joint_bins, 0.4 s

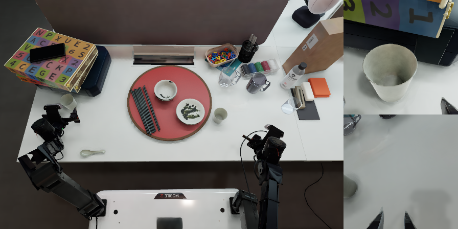R joints -20 47 34 -28 -4 16, 263 -384 152, 71 -20 -67, -46 -85 -24, 18. L joints 35 108 48 35 31 12, 438 497 78, 92 2 -39, 3 -100 3, 88. Camera 3 1 1024, 39 -2 -92, -2 -100 1

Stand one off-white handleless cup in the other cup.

128 128 128 128 128 128 53 133 137 130 139 135 129 255
